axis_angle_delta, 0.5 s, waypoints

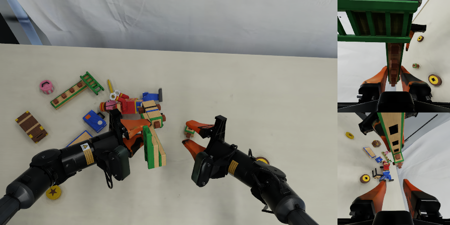R 313 -79 233, 61 73 -31, 60 -17 78, 45. L 304 27 267, 51 -83 -23, -45 -3 -89, 31. Camera -17 -42 989, 46 2 -89, 4 -100 0

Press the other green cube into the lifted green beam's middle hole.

right position: 4.0 -0.3 -2.3; rotation: 0.20 0.73 -0.65 18.1; gripper: 4.6
left position: 4.8 5.1 2.0; rotation: 0.04 -0.22 0.98 14.6; gripper: 0.0
